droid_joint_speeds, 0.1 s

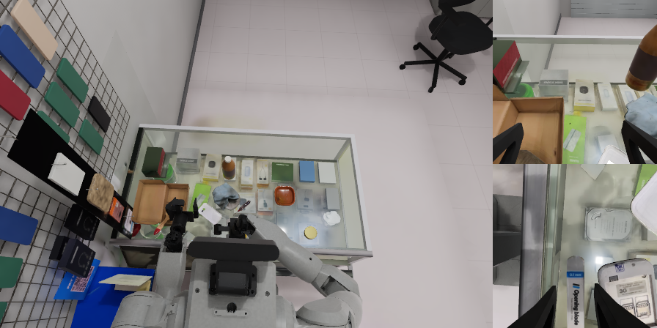R joints -13 -30 54 114 40 -51 76, 333 37 43, -3 31 -95, 99 10 0, 34. L joints -30 4 3 -126 5 26 0, 449 250 147, 93 0 -36, 1 -100 1, 89. Camera 57 -16 1336, 44 0 -90, 5 -100 2

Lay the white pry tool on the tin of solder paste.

[0.15, -0.05, -0.13, -0.02, -0.07, 0.21, -0.11, 0.61, 0.00, 0.00, 0.00, 0.00, 0.00, 0.00, 0.00, 0.01]
